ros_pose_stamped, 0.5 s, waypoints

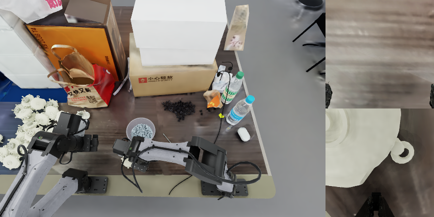R 102 47 18, 0 -2 -100, 94 -34 0, 7. L 156 293 118, 26 1 -97, 3 -100 0, 92. Camera -44 -37 858, 45 0 -89, 1 -100 0
right_pose: {position: {x: 0.1015, y: 0.0467, z: 0.0176}, orientation: {x: 0.819, y: 0.573, z: -0.006, w: 0.005}}
right_gripper: {position: 0.0075}
left_pose: {position: {x: 0.1561, y: 0.2934, z: 0.1181}, orientation: {x: -0.991, y: -0.017, z: -0.129, w: 0.003}}
left_gripper: {position: 0.0925}

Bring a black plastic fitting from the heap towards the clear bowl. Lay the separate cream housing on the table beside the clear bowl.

right_pose: {position: {x: 0.1008, y: 0.0472, z: 0.0172}, orientation: {x: 0.820, y: 0.572, z: -0.007, w: 0.002}}
right_gripper: {position: 0.0344}
left_pose: {position: {x: 0.1556, y: 0.2939, z: 0.1179}, orientation: {x: -0.991, y: -0.019, z: -0.132, w: 0.003}}
left_gripper: {position: 0.0940}
